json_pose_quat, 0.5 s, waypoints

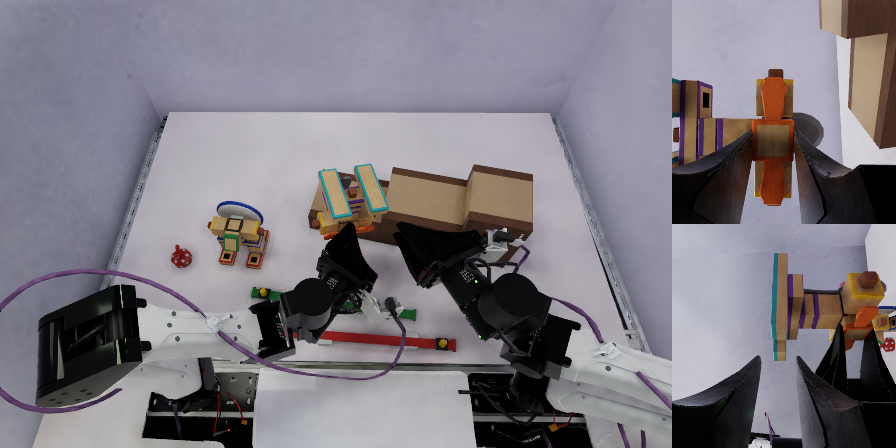R 203 -66 277, 88 47 5, -2 13 -99, 27. L 239 20 200, 82 -56 -9, -1 15 -99, 31. Camera -110 32 836, 51 2 -86, 1 -100 -2
{"right": {"position": [0.203, -0.066, 0.277], "rotation": [0.642, -0.568, 0.393, -0.334], "gripper": 0.027}, "left": {"position": [0.239, 0.020, 0.200], "rotation": [0.349, -0.308, 0.672, -0.576], "gripper": 0.031}}

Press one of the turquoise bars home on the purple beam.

{"right": {"position": [0.200, -0.062, 0.280], "rotation": [0.642, -0.577, 0.380, -0.332], "gripper": 0.029}, "left": {"position": [0.234, 0.010, 0.198], "rotation": [0.329, -0.295, 0.678, -0.587], "gripper": 0.000}}
